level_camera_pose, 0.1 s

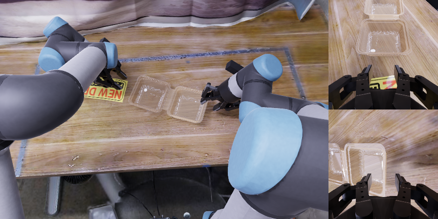R 152 883 518, -42 90 14, 86 44 -28, 44. L -171 892 622, 64 74 -21, -31 0 -95, 40. Camera 965, -1 87 49, 100 1 0
R538721379458590514586544472044 L457723406564574479469500405040

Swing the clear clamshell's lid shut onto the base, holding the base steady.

R536726380458590513585544472026 L460729405566572479469500405013
